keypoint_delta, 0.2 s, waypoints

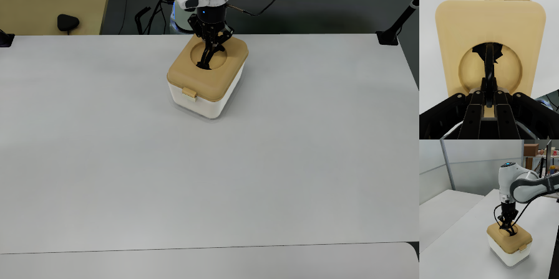R 16 636 589, 0 100 0, -89 0 45, 11. Camera 852, 2 91 41, 100 -2 0

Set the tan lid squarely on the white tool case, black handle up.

R500500500531500485469500515
